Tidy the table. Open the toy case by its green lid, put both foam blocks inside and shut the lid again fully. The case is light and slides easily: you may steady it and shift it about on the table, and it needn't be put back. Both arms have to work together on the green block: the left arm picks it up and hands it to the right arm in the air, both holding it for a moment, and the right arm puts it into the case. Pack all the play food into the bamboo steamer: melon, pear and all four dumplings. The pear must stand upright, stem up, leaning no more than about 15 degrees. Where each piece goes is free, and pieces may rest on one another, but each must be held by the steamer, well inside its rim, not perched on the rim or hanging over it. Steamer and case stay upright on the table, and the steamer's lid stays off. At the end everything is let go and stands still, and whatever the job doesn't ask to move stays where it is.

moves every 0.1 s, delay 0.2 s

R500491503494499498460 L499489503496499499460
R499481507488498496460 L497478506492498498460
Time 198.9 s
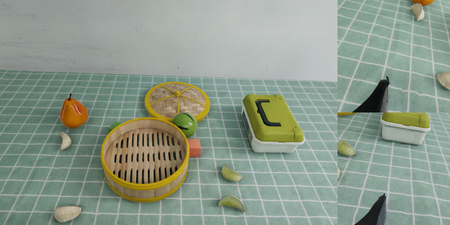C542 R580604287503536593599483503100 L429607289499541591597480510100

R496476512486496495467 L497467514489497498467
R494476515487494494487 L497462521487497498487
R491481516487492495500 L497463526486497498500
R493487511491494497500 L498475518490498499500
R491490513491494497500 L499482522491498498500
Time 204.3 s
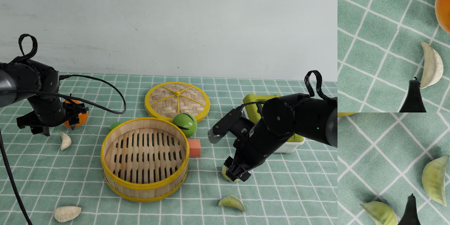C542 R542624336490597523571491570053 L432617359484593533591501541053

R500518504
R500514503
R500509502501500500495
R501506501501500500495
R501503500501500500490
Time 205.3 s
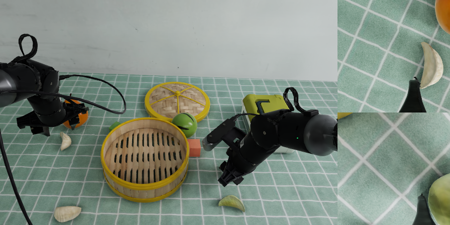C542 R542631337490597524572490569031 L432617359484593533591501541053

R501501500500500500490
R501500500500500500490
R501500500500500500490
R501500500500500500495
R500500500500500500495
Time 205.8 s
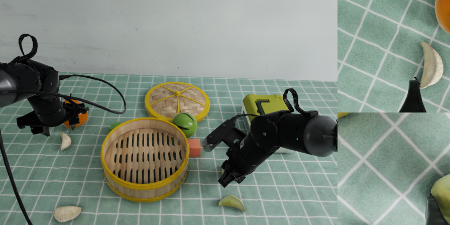C542 R542631337490597524572490569022 L432617359484593533591501541053

R500500500500500500495
R500500500500500500505
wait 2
R499490500
R498479500500499500500
R488463500500495500500
R478449503501491500500
R462447504501488500500
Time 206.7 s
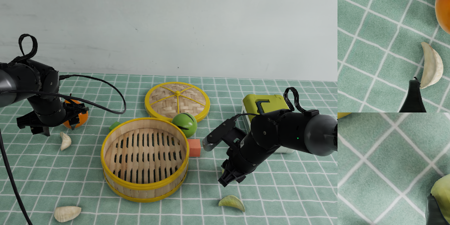C542 R540626337490597523570490571022 L432617359484593533591501541053

R452451503501487500500
R451462501500488500500
R455475500499489500500
R460482500498490499500
R463489500498491499500
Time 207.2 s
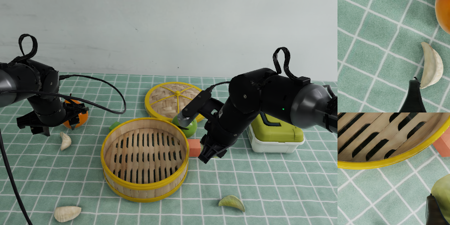C542 R522610341486596523558489581022 L432617359484593533591501541053

R466493500499492499500
R471496499499493500500
R476497499499494500500
R481496500499495500500
R488496499499497500500
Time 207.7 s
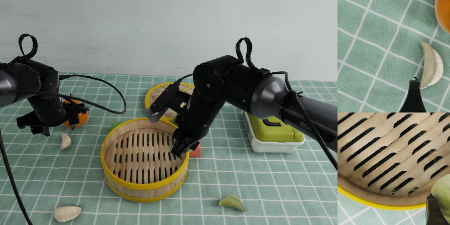C542 R509609342484596521549489586022 L432617359484593533591501541053

R490498498499497500500
R491500498499497500500
R491501499500497500500
R491501499500497500500
R491500499500497501500
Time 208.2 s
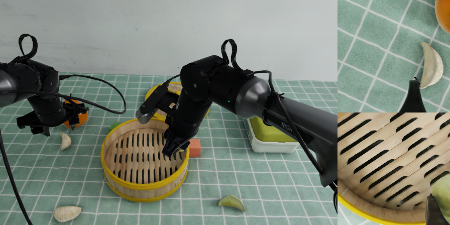C542 R506611342484597520547489588022 L432617359484593533591501541053

R490499500500497501500
R492498500
R494496500
R496495500
R496494500
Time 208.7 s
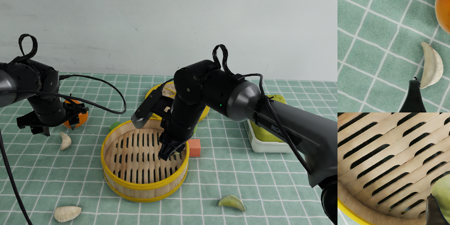C542 R504613342484597519545490589022 L432617359484593533591501541053

R496494500
R496495500
R498496499
R499498498
hold
hold
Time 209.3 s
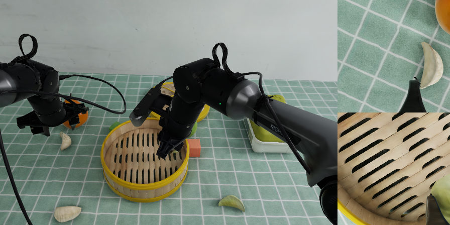C542 R503612342483597519544490589022 L432617359484593533591501541053

hold
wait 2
R499508499 L500509503
R499516498 L499518506
R498526499 L498528509
R498531501 L498533511
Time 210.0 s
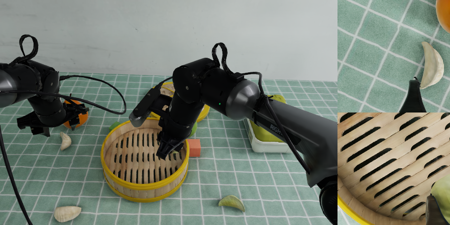C542 R503613342483597519544490589022 L432619359484593532591502541053

R498527502 L498530510
R498522502 L497526507
R498516502 L497519505
R499513502 L497515503
R499510501501500501516 L496510502500500500495
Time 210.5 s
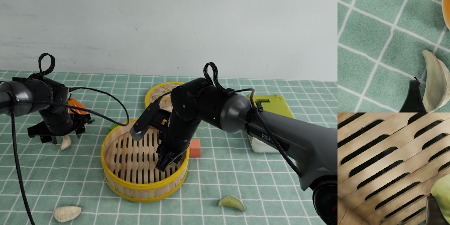C542 R503622342484597519544490589022 L433630363484593532592502540053

R500507500501500501516 L496506501500500500495
R500505501501500500509 L497504500500500500490
R500504501 L497502500501500500490
R500503501 L497502500501500500490
R500503501 L497502501501500500490
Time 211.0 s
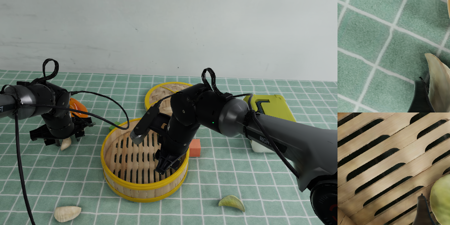C542 R503624342483597519544490589037 L432632363484593532592502540039

R501503501 L498501500500500500490
R501502500 L499501500500500500490
L500501499500501500490
L501501499500501500490
L501501499500501500490
